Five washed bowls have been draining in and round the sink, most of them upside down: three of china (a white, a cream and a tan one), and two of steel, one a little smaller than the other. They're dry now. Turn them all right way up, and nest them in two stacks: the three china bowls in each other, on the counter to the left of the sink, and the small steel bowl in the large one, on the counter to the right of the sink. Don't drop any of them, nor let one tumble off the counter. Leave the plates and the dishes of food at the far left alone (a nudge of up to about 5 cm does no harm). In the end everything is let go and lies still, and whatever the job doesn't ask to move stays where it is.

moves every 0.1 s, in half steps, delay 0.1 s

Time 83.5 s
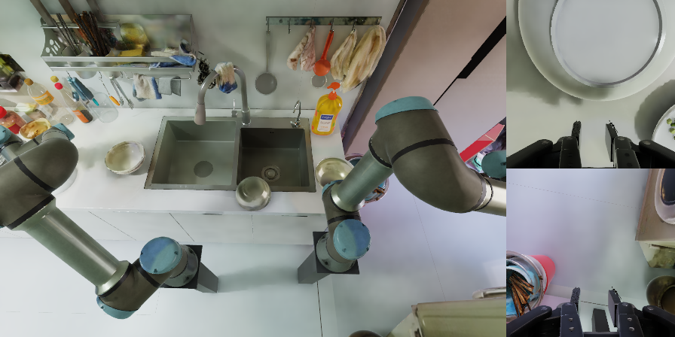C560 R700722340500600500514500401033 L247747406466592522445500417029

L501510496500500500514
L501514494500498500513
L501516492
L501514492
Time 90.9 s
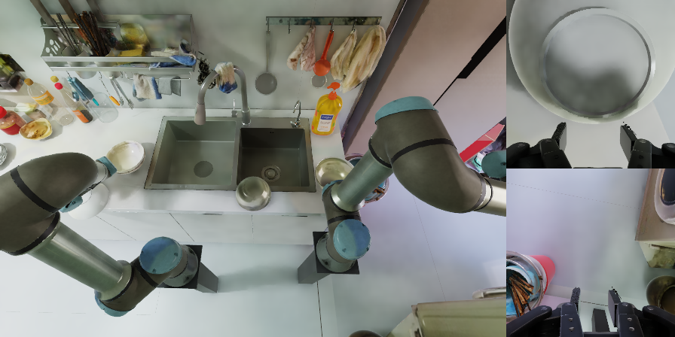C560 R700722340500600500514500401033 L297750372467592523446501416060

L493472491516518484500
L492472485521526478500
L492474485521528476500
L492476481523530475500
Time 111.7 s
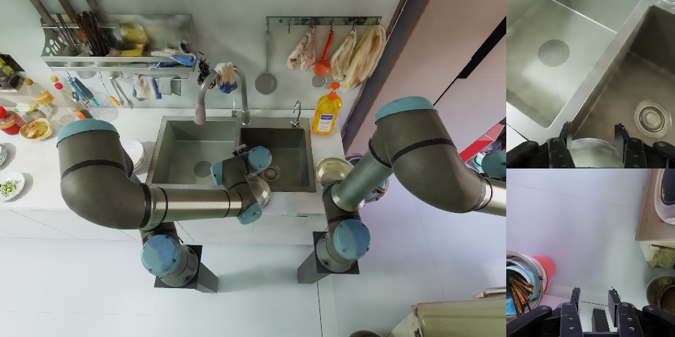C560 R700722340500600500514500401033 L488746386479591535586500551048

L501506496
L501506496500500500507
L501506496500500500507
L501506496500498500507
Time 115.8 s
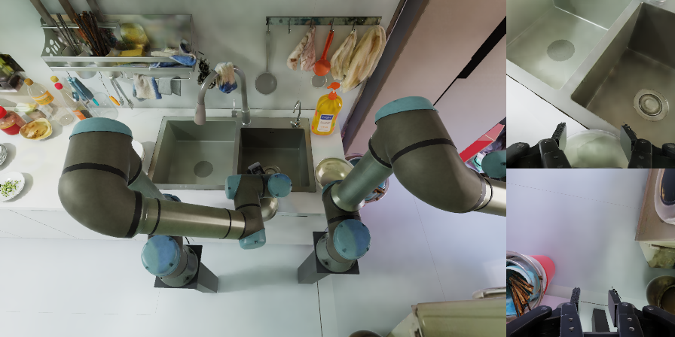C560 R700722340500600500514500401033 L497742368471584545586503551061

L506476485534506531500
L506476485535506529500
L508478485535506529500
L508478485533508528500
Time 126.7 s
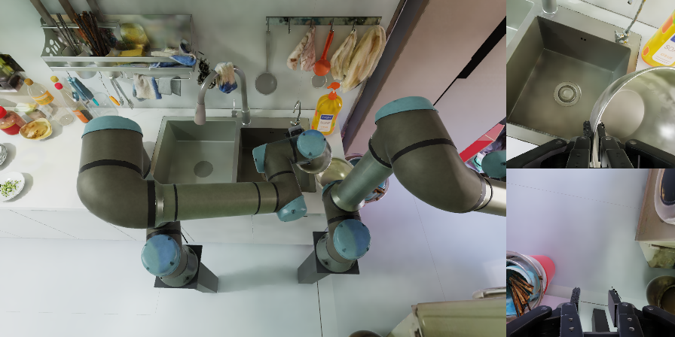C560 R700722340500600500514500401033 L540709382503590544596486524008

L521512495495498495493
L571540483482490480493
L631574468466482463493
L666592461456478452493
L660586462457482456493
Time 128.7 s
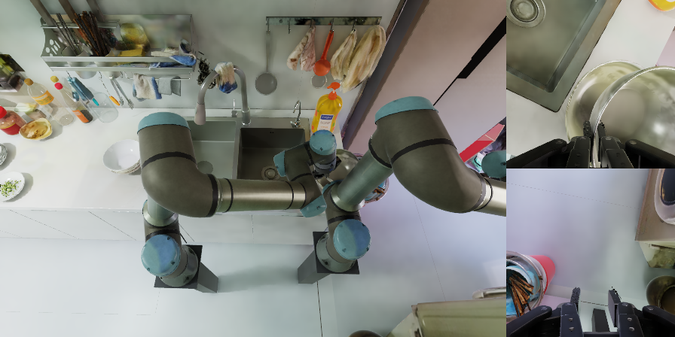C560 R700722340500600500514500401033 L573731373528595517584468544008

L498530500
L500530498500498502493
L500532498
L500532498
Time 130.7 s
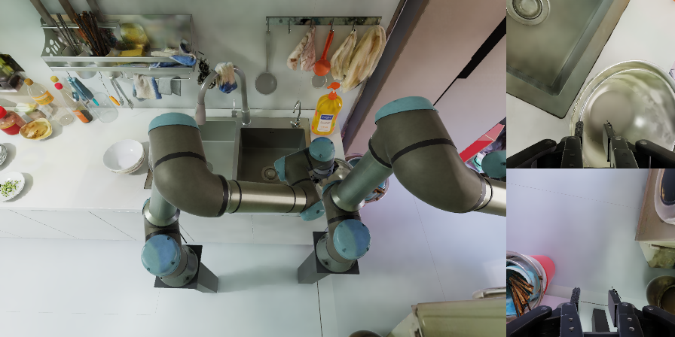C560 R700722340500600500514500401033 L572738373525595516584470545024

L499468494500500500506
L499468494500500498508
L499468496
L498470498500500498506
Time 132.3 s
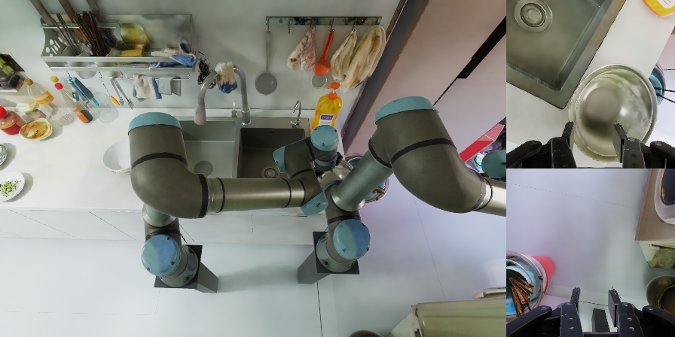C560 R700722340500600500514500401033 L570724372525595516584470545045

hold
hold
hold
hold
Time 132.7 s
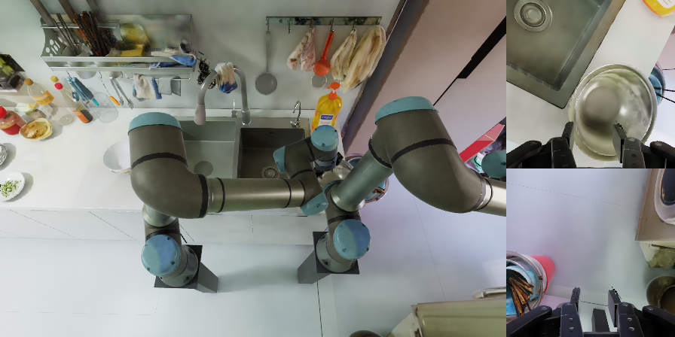C560 R700722340500600500514500401033 L570723372525595516584470545045

hold
hold
hold
hold
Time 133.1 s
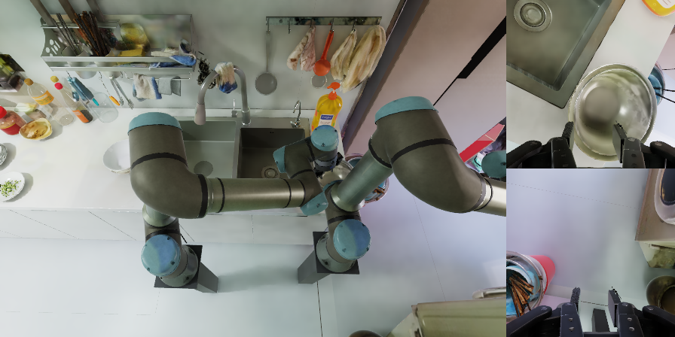C560 R700722340500600500514500401033 L570723372525595516584470545045

hold
hold
hold
hold
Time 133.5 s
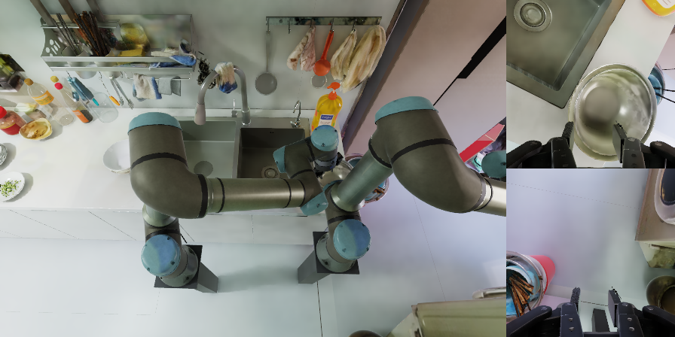C560 R700722340500600500514500401033 L570723372525595516584470545045

done
